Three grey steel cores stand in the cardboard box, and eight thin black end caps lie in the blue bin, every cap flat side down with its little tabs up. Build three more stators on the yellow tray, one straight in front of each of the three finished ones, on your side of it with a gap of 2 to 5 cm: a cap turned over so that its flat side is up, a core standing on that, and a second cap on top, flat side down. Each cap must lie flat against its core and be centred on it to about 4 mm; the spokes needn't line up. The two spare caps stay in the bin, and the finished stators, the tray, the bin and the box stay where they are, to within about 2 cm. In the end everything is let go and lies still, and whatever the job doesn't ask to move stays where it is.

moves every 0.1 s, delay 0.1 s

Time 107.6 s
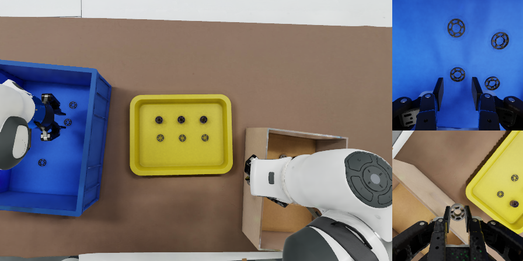C585 R537662231484598487434499575025e611576140 L396705272500600500496500600040e392584166

R462515525501486498490
R462517525501486498490
R463519524501486498490
R463520524501486498490
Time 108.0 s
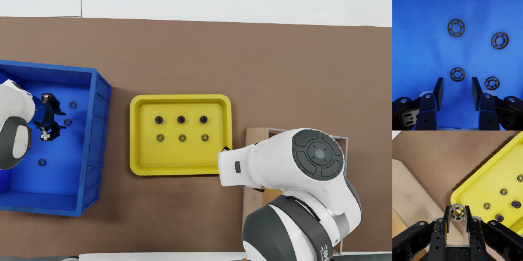C585 R523668237487598484421499561025e598577150 L396705272500600500496500600040e392584166

R463520524500487498490
R463520524500487498490
R463520525500486499490
R463520525500486499490
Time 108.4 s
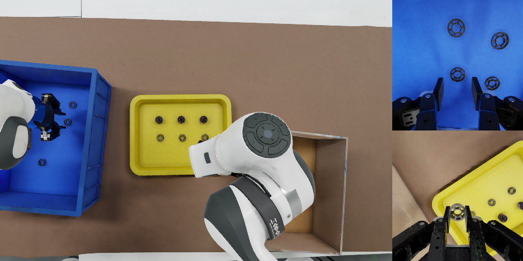C585 R511675243490598483413499549025e586581158 L396705272500600500496500600040e392584166

R463520524500486498490
R464519523500486498490
R464519523500486498490
R464518522499486498490
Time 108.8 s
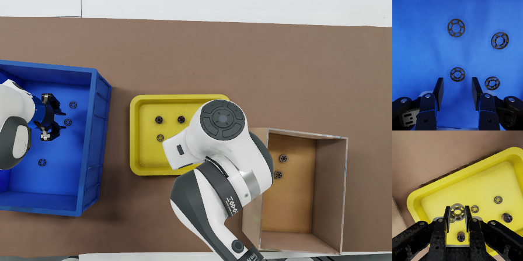C585 R500681247492598483407499536025e576586165 L396705272500600500496500600040e392584166

R465518523499486498490
R465518524499487498490
R466518525499489499490
R468518525498491499490
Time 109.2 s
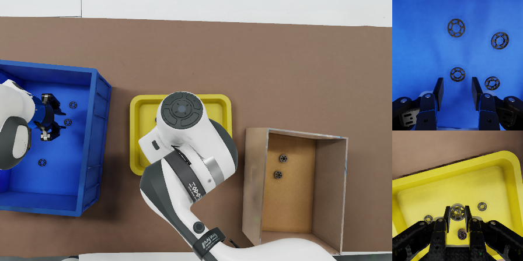C585 R486689252496598483402499519025e564596173 L396705272500600500496500600040e392584166

R479511521498494499490
R483510519498496499490
R486508517499496499490
R492503513
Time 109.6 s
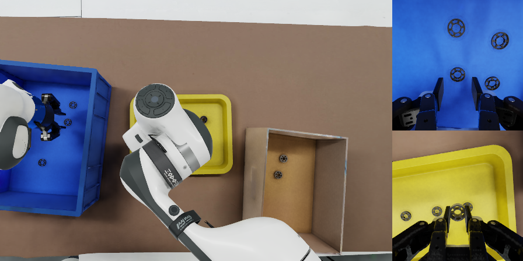C585 R478694256497598482401500512025e558604178 L396705272500600500496500600040e392584166

R494502512
R495502511499500499490
R497501511
R498502510
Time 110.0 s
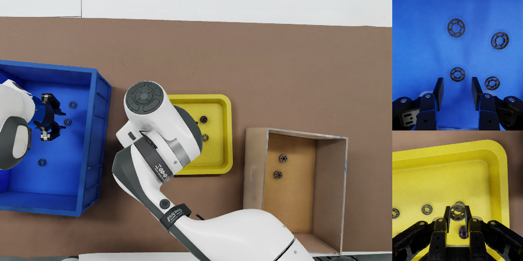C585 R474697258498598482400500509025e554609181 L396705272500600500496500600040e392584166

R501502509
R503503508
R505503507
R506503506
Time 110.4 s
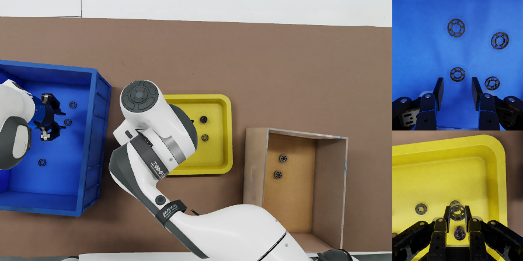C585 R472700259498598482400500509025e553612182 L396705272500600500496500600040e392584166

R506503505
R506503505
R505501506
R505499507
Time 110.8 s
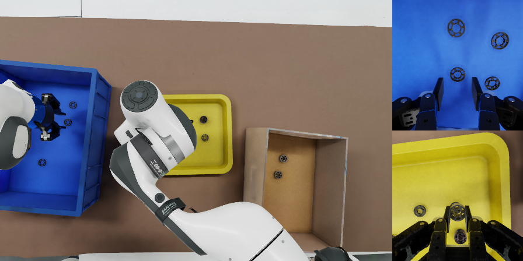C585 R473702258499598481400501509025e552613183 L396705272500600500496500600040e392584166

R505497507
R505495507
R505495507
R504495507
R504495507
R504495507
R505495507
R505495508
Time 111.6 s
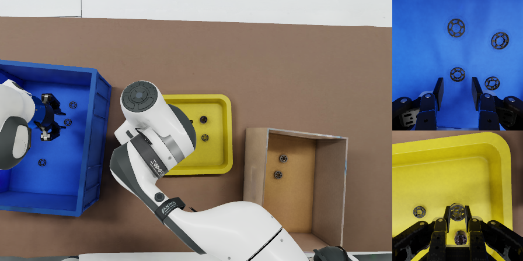C585 R473703258499598481400501509025e552613183 L396705272500600500496500600040e392584166

R505495507
R504496506
R503496504
R503497504
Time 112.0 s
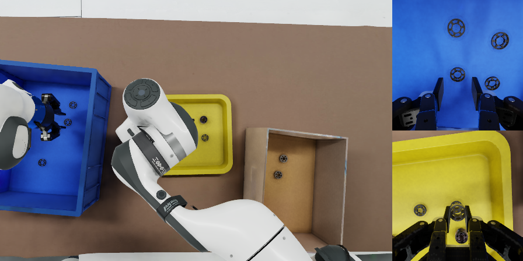C585 R473703259499598481400500509025e553613184 L396705272500600500496500600040e392584166

R503497504
R504497504
R504497504
R504497504
R504497504
R504497504
R504497504
R503497503
R502497502
R502498500
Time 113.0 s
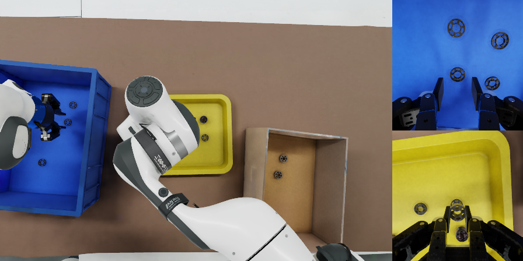C585 R473702260498598480400499510025e553613184 L396705272500600500496500600040e392584166

R502499499
R502499499
R502499499
R502499499
R502499499
R503499500
R503499500
R503499500
R503499500
R503504500 L500503500
R503508499 L500507500
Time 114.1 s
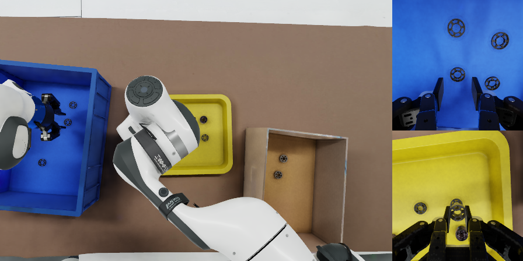C585 R473702260498598481400500510025e553613184 L396705272500600500496500600040e392584166

R502511499 L500510499
R502514499 L500512500
R502515500 L500513501
R502516500 L500513504
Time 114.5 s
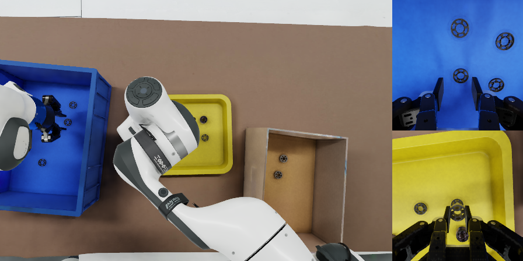C585 R474704260498598481400500510025e553613185 L396706270500600498496502600040e392584166

R503515500 L500514505
R503514500 L500515506
R503514499 L500516507
R503514499 L500517507
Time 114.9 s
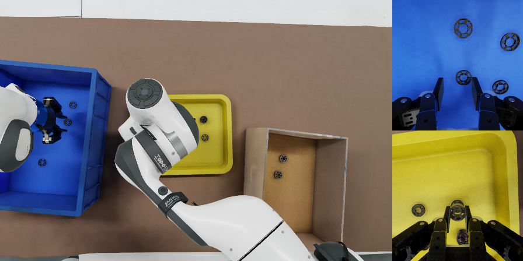C585 R474706260498598481401500510025e553614185 L396708270500600498496502600040e392584166

R502514499 L500515508
R503514500 L500513508
R503511500 L500512509
R503509500 L500511510
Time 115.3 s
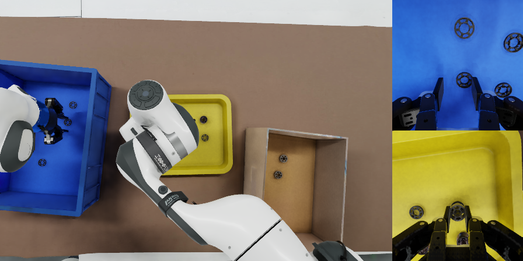C585 R474709260498598481401500510025e553614185 L396710270500600498496502600040e392585167

R502508501 L500510510
R501508501 L500510510
R500508501 L500509510
R500507501 L500509510
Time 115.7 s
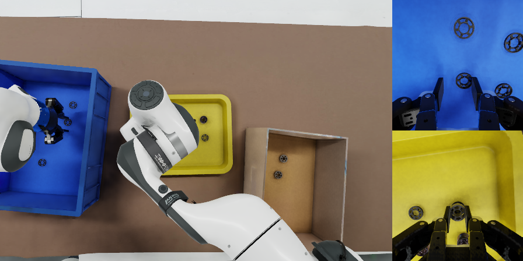C585 R474709260498598481401500511025e553615185 L396710270500600498496502600040e392585168

R501506501 L500509510
R501506501 L500509510
R501505502 L500508508
R501505502 L500506507
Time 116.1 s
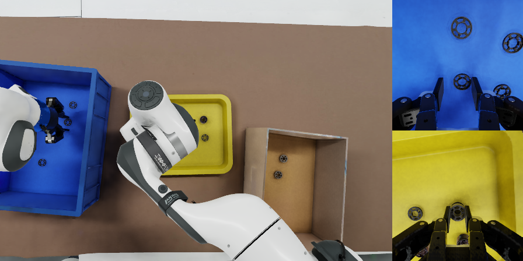C585 R474710260498598481401500510025e553615185 L396711271500600499496501600040e392585168

R501505502 L500502505
R501505501 L500499505
R501505501 L500498504
R501505501 L500498504
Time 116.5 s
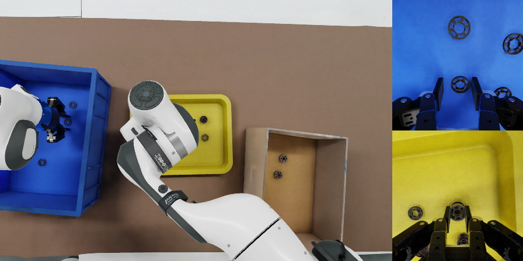C585 R474710261499598481401501510025e553615185 L396713271500600500496500600040e392586170

R501505501 L500498504
R501504501 L500498504
R501504500 L500498504
R500502500 L500498504
R500501500 L500498503
hold
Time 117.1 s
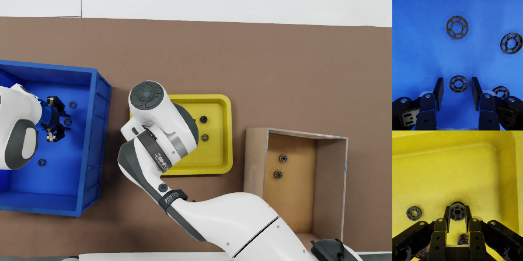C585 R474711261499598481401501510025e552615185 L396712272500600500496500600040e392586170

hold
hold
hold
R500500500500499501518 L499500499500500500460
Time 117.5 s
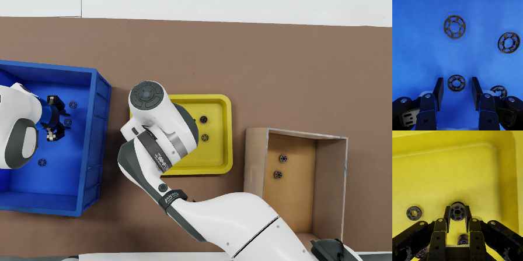C585 R474711261499598481401501510025e552615185 L396712272500600500496500600040e392586170

R500500499500499501518 L499500499500500500460
R501500499499499500518 L499500499500500500462
R501501499499499500513 L500500499500500500477
L500500499500500500477
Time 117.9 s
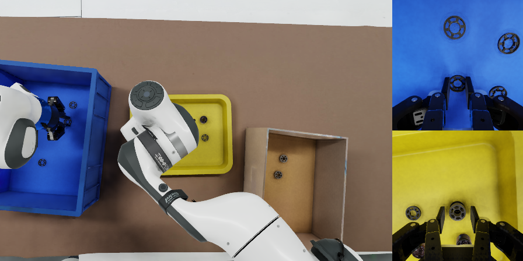C585 R474711261498598481401500511043e552615186 L396712272500600500496500600023e392586170

L500500499500500500477
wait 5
R501489499 L500490498
R501479499 L500480497
R514464495 L501458496
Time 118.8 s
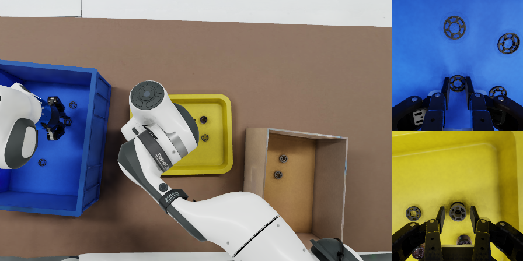C585 R474711261498598481401500510044e553615186 L396712273500600500496500600023e392586169

R527451491500501500500 L502437493
R534453488 L503429491500501500490
R537459484500502500500 L505429489500502500490
R537469481499503500500 L506436488500503500490
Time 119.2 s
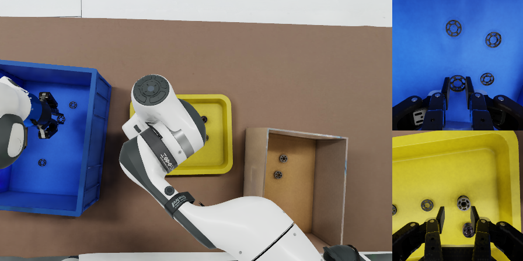C585 R479699261498598482401500511044e557609184 L396696273500600500497500600023e393583163

R530481481 L505454490500503499490
R529486483499503500500 L505458491499505499490
R528486485500504500500 L505458492499506499490
R530485486501505500500 L506453492499508499490
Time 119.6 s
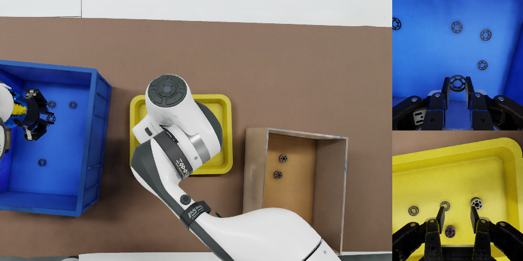C585 R486693258498598480401500513044e562601180 L397682271499600500500500600023e393581156

R526486489501505500500 L506458492499506499490
R528483488502507500500 L512457491500508499490
R530481487502510500500 L518457490500510498490
R531481488502511500500 L521459489500511498490
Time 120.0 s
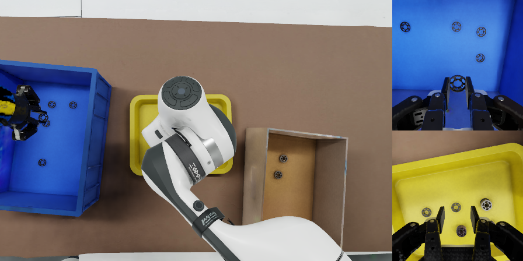C585 R491690256497598480401501516044e566597177 L398672271499600500505500600023e393580153

R536478485502514500500 L531465489499515498490
R540475484501517500500 L539472488499518498490
R544472482501519500500 L547482488499521498490
R546471481502520500500 L552490489499523498490
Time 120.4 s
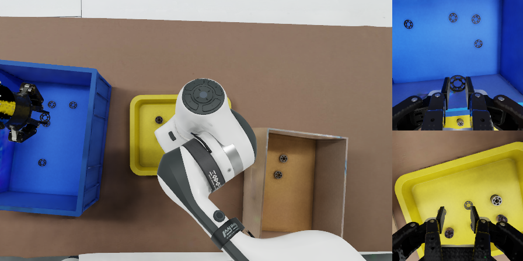C585 R501683254496598480404501528044e573590171 L408662269498600501522500598023e395579150

R547470480502521501500 L552494488499523498490
R546471479502521501500 L552496489499523498490
R546472478501521501500 L551496490499523498490
R546473478501521501500 L551496491498523498490
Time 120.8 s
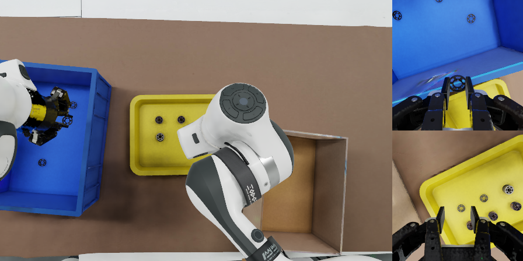C585 R513674250493598482410501544044e583583164 L423662267499600501544499590023e397579150

R546474479501521501500 L550500492498524498490
R546474479501521501500 L550504493498524498490
R547476478501521501500 L549510494498524499490
R548478477501521501500 L549515495498523499490
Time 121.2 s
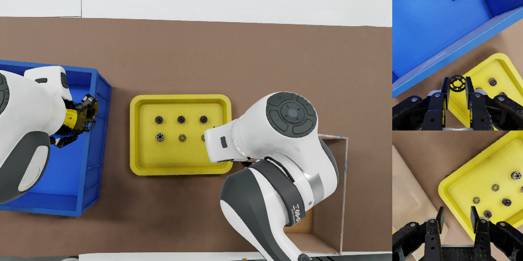C585 R525666247490598484419501559044e592579156 L437662264499600501564500577023e399580152

R549483475500521501500 L546521496499523499490
R550486474500521501500 L544526498500523499490
R551492474500521501500 L540529498500524499490
R552495474500521502500 L538532498500524499490
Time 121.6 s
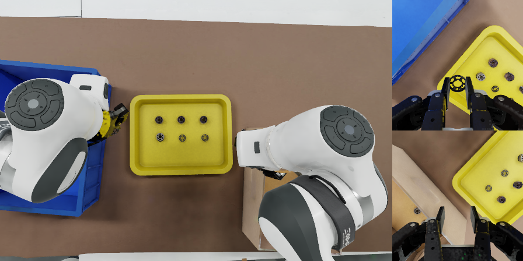C585 R537662244488598487429501571044e600577148 L449668263500600500578501563023e401581155

R551499473500521502500 L536533497501523500490
R551500474500521502500 L535533496501522500490
R550501475501521502500 L534534496502520501490
R548502475501521502500 L533534495502518501490
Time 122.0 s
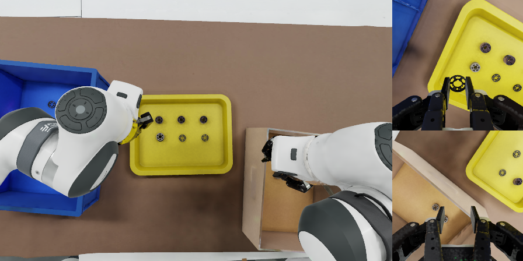C585 R553660239487598488445503583044e609576137 L462679261501600498590500543023e404583161

R547507476502520503500 L528531496502515501490
R545511476502520503500 L523528497502513501490
R539522478502519503500 L516522498502510501490
R533532480502519503500 L512518499502508500490
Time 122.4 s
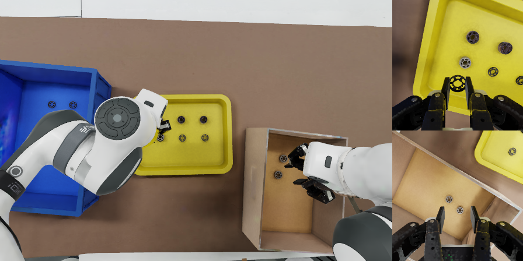C585 R567662235485598491459502591044e615577129 L471688260500600498595500531023e407585165

R523542484502517503500 L509513500502505500490
R515548487501515503500 L506510500502504500490
R509551489501513502500 L504509500502503501490
R506551490501511502500 L503509500502502501490
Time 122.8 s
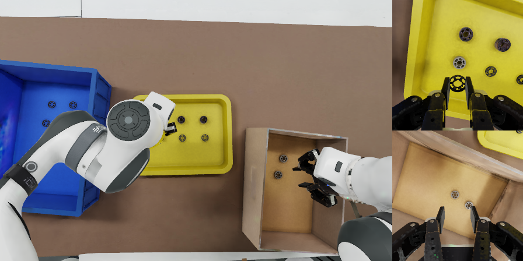C585 R573673233484598493470501595044e617578125 L473691260501600498596500529023e408586167

R504550492501509502500 L502510500
R504550495501507502500 L501510500
R503537497500506502500 L500508500
R502533498500505502500 L500509500
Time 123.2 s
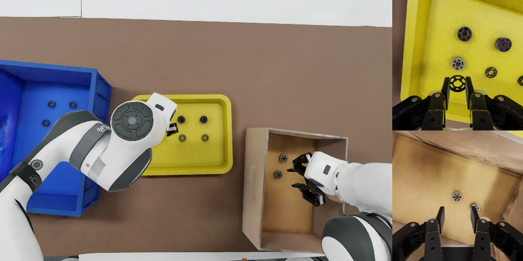C585 R575688231484599496475500597044e616578126 L474694260501600498596500528023e408587169

R501529499500505502500 L499509500
R500522499500504503500 L499507500
R499521498500504503500 L499505500
R498519498500503504500 L499503500
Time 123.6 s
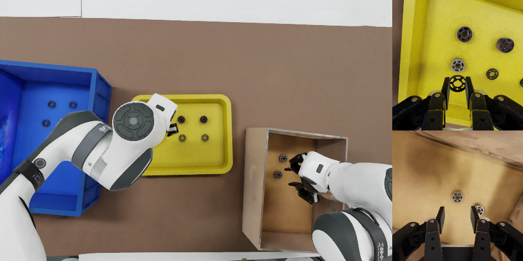C585 R576694231485599496476501597044e615577129 L474696260501600498596500528023e408587169

R497518498500503504500
R496517498500503504500
R495516498500502504500
R495515498500502505500
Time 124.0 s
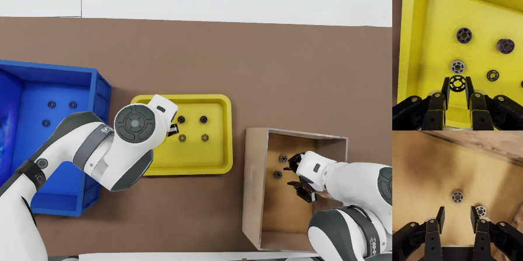C585 R576698231486599496477501597044e614577132 L474696260500600500596500527023e408587169

R494514497500502505500 L498498499
R494514497499502505500 L498498500
R493514497499503505500 L498498500
R493514498500503505500 L498498500
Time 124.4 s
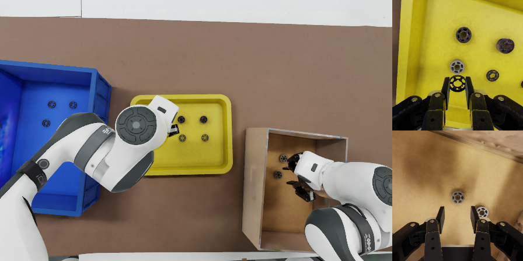C585 R577701231486599496477501597044e613576133 L474697260500600500596500527023e408587169

R493512498500503505500 L498498500
R493509497500502505500 L498498500
R493506497500502506500 L498498499
R493504497500502506500 L499498499
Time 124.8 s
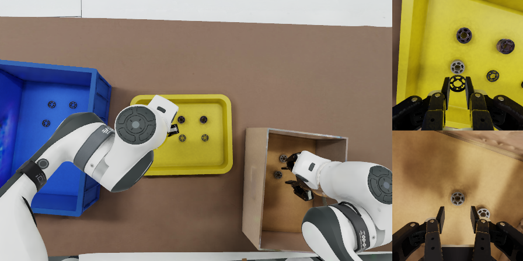C585 R577702231487599496477501597044e612576135 L474697260500600500596500527023e408587169

R493504497500503506500 L499498499
R493504497500503506500 L499498499
R493504497500503505500 L499498499
R493504497500503505500 L499498499
R493504497500503505500 L499498499
R493504497500503505500 L499498499
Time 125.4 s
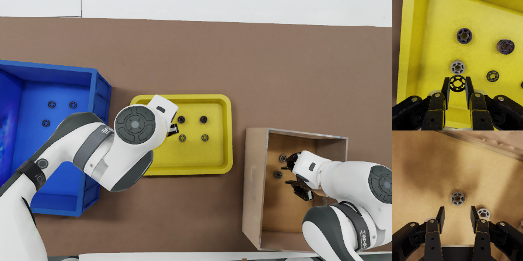C585 R577702231486599496476501597044e612576135 L474696260500600500596500527023e408587169

R493504497500503505500
R493504497500503505500
R494503497500502504500
R496502498500501503500
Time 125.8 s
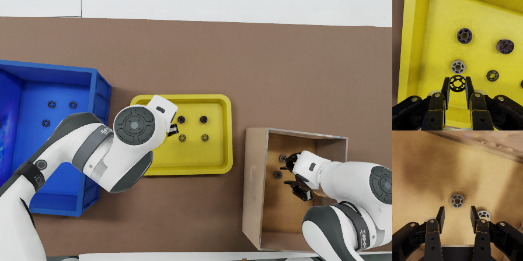C585 R576703231484599496478501598044e612576135 L474696260500600500596500527023e408587169

R498501499
hold
hold
hold
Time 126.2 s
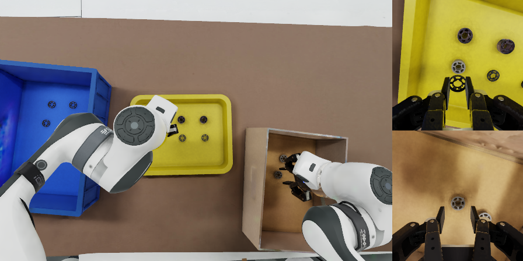C585 R575704231482598496479500598044e613576135 L474696260500600500596500527023e408587169

hold
R498502499 L500507500
R498506499 L500514500
R498508499 L500518500
R498509499 L501520502
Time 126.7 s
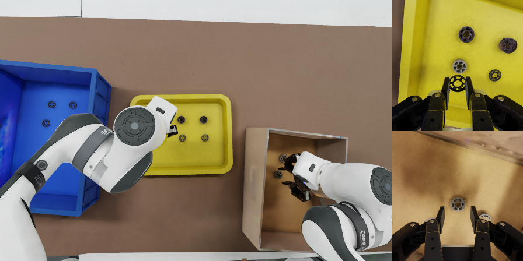C585 R575704230481598496479500598044e613576135 L473697259500600500596500527023e408587169

R499510499 L502519504
R499510500 L503518506
R499510500 L504517507
R499510500 L504517507
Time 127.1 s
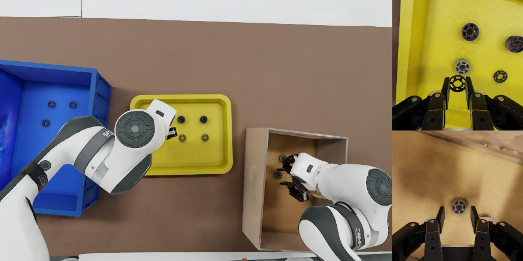C585 R574707230481598496479500598044e612576137 L472701258499600499596501527023e408587169

R499510500 L504517507
R498510500 L504517507
R499507500 L504516508
R499505501 L504516508
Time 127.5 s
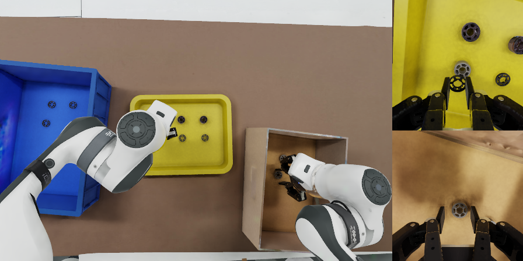C585 R574709230481598496479500598044e611576139 L473704258500600499596501527023e408588171

R500503502 L503513508
R499503503 L503511507
R499502503 L503510508
R499502503 L504509509
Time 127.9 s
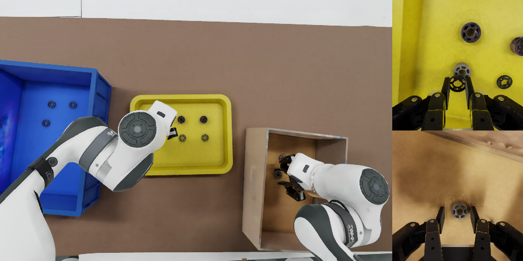C585 R574710230481598496479500598044e611576139 L473706258500600499596501527023e409589172

R500502502 L504509509
R500501502 L504509509
R500501502 L504508508
R500500502 L504508508
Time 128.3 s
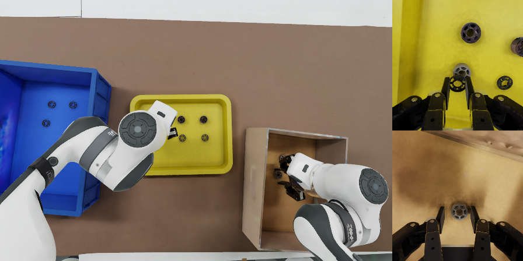C585 R574710230481598496479500598044e610576140 L473706258500600500596500527023e409589172

R500500502 L504507507
R500500502 L503505507
R500500502 L503503507
R500500502 L503502506
